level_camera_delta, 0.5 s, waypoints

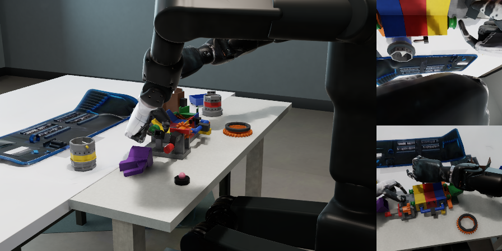R -86 296 1306, -72 69 5, -23 -18 -96, 65, tips -34 76 169, -36 156 179, -33 94 115, -52 95 113, -70 99 108. L -79 407 1223, 49 67 56, -87 29 41, 40, tips 3 87 165, 5 148 178, 14 99 111, 32 102 111, 50 107 111. Camera 466, 0 30 95, 100 0 0

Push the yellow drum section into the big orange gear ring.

R500500500500500500504t500501500i500499500 L500495508503500501505i500499500
